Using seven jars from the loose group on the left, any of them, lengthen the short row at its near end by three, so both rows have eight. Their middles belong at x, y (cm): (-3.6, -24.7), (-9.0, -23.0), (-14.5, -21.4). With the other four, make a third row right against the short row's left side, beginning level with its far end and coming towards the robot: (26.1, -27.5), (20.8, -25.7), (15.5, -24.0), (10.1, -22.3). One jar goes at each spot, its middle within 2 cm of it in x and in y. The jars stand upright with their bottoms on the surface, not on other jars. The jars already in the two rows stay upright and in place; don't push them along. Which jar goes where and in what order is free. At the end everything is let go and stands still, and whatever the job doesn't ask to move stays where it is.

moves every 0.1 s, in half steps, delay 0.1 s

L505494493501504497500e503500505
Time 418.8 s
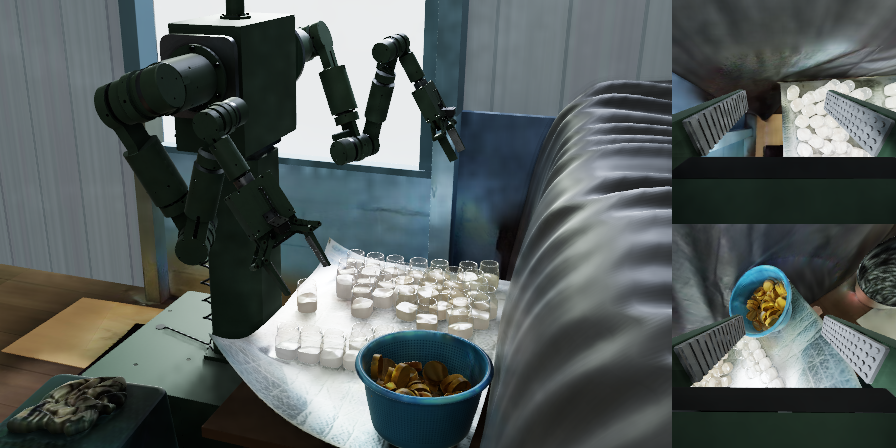C521 R492657583553583482425536445087e430652625 L588646767549586484464503407087e524641789

L519482467501516490500e513496520
L526470436504532482500e526492540
L518466408506548478500e538488557
L495476389508556482500e543480567
L462500380509562488500e546472577
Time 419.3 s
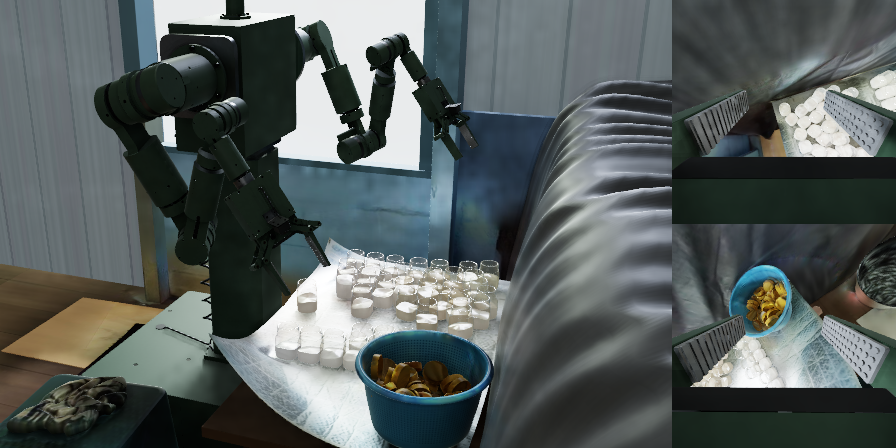C521 R492657583553583482425536445087e430652625 L592640750553580471439512422086e530639798

L425532391510564497500e542468582
L391560416514562508500e538462582
L370580450517554518500e537458576
L366586484515544524500e526460570
L378580509513534525500e519464560
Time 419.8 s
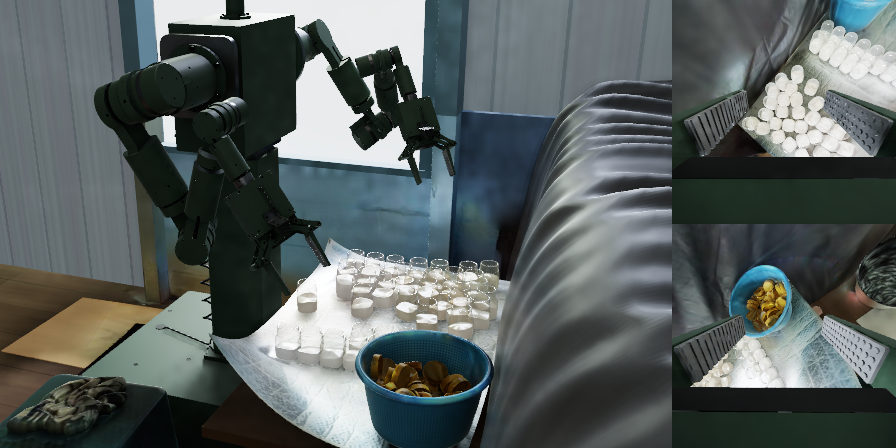C521 R492657583553583482425536445087e430652625 L564654726525586455406511469086e541630818

L406562519514522522500e514470542
L445536516509510513500e510480522
L481512508e501492511
L497502504
hold
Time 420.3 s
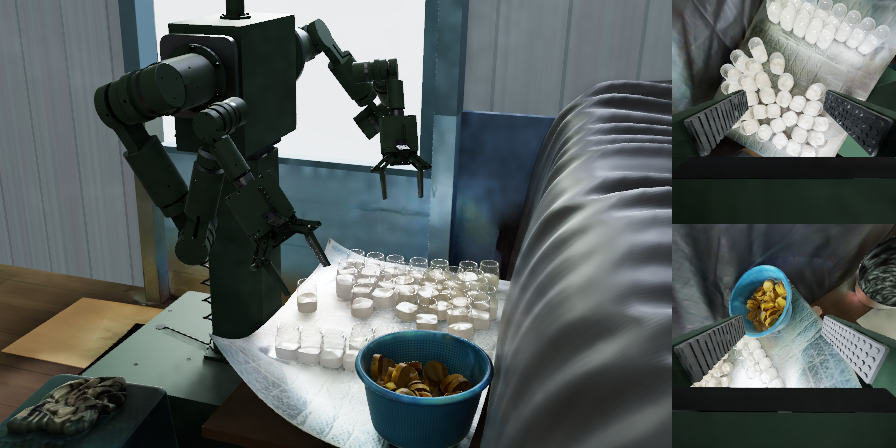C521 R492657583553583482425536445087e430652625 L547665729507591460401500483086e543624827

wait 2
L504504491498498501500e497504499
L517518468494492501500e489516492
L533536439487484500500e476532486
L542554423483476502500e466546480
L549570414482474501500e454554475
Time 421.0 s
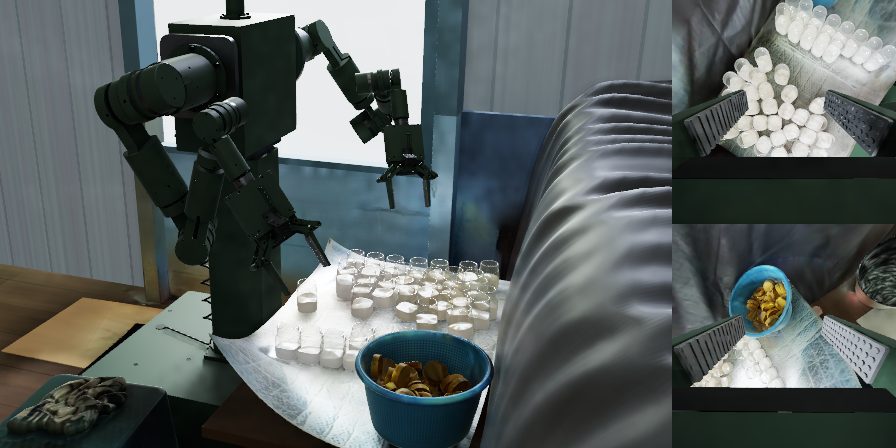C521 R492657583553583482425536445087e430652625 L553670719511588454403498474086e540629825

L549582414480474497500e446558472
L539592420482476496500e437558473
L528596430487482493500e433554468
L513592436488488491500e432550471
L494582447488494491500e435540476
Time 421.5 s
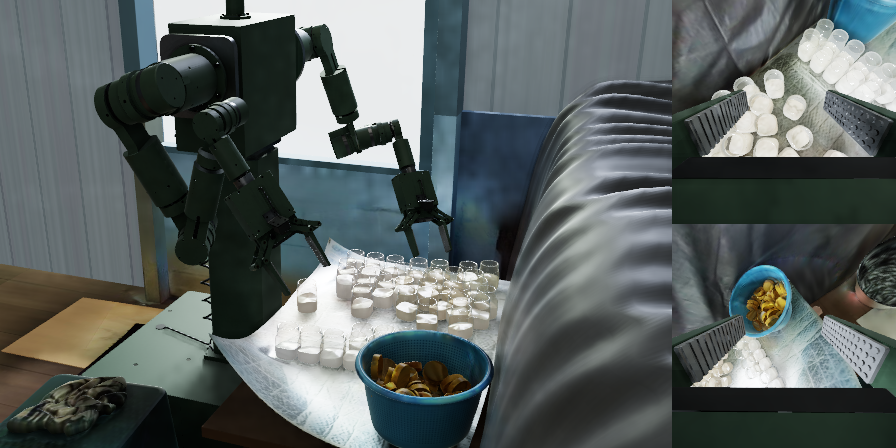C521 R492657583553583482425536445087e430652625 L565693697526578443411497455086e525643817

L484570458493496492500e444532480
L479554470497498495500e458522482
L483530482e476512493
L493512495e490504499
hold
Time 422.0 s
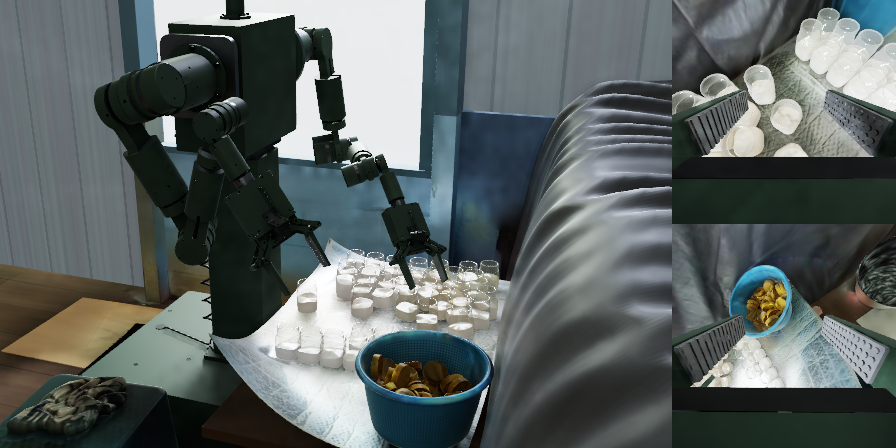C521 R492657583553583482425536445087e430652625 L562707688532574440412500453086e513650812

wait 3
L499512498499500498495
L499524498499500498495
L498528501498500501495
L499524498498500501489e458516486
L500526500501500502489e453518480
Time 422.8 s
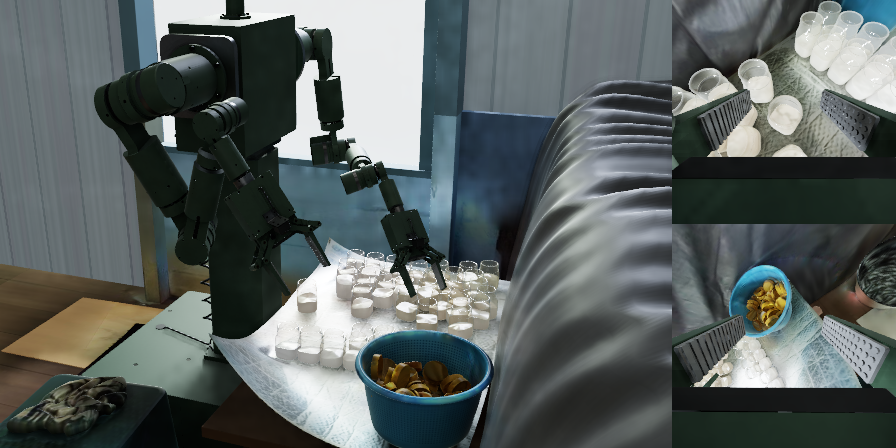C521 R492657583553583482425536445087e430652625 L561711687532573439412500453081e511651813

L495528498501500502489
L498524501500500500495
L500520500
L500520500e479506491
L500510500500500500489e479506491
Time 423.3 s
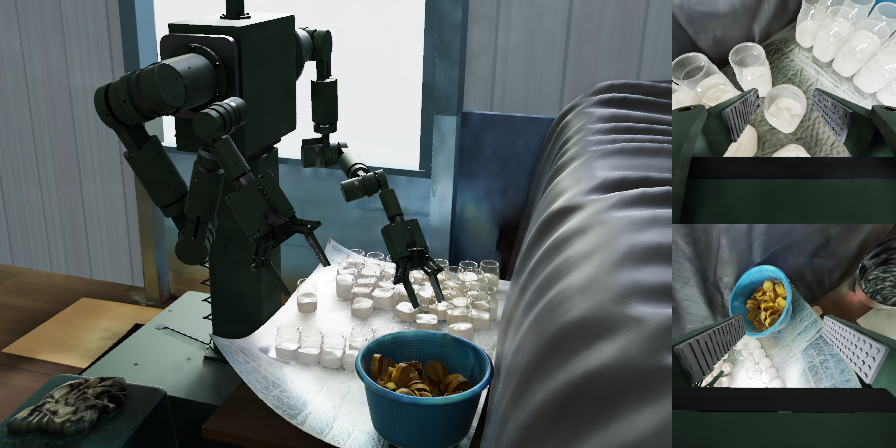C521 R492657583553583482425536445087e430652625 L561718687532573439412500453064e505653810

L498502501500500500495
L500500500500500500489
L500500500500500500489
L500500500500500500495
L500500500500500500489
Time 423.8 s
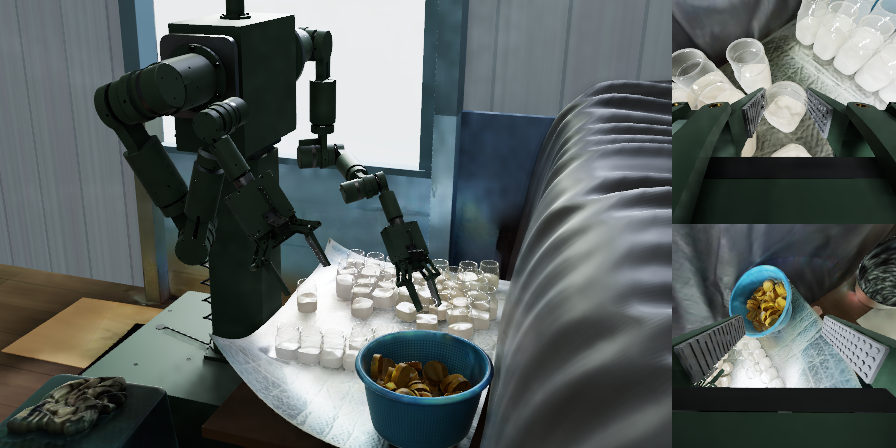C521 R492657583553583482425536445087e430652625 L561719687532573439412500453046e502654809

L500500500500500500489
L500500500500500500495
L500500500500500500495
L498490496500500500495
L495480491500500500505
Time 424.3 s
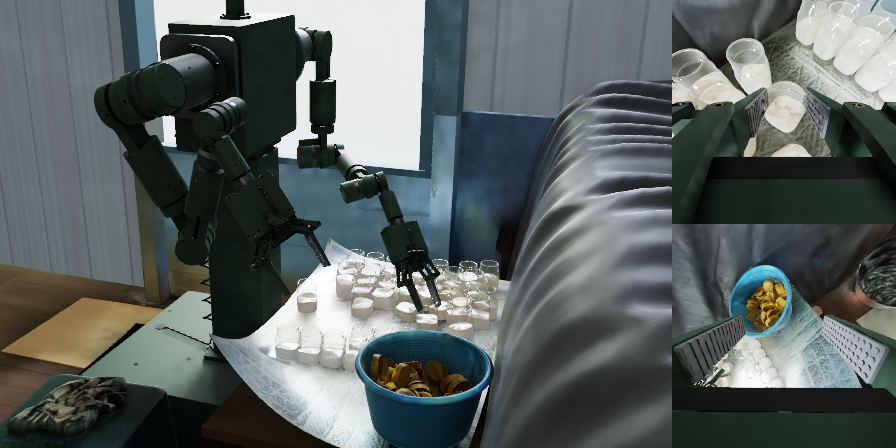C521 R492657583553583482425536445087e430652625 L561719687532573440412500453044e502654809

L491480484
L490482481
L490484481e479504475
L489484479e476506472
L487484480
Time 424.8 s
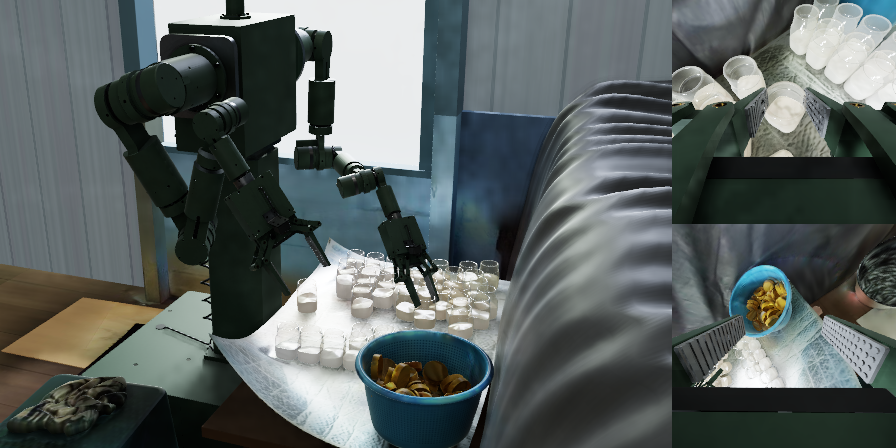C521 R492657583553583482425536445087e430652625 L559714683532573440411500453044e500654805

L488484482
L494492489
L498498496
hold
hold
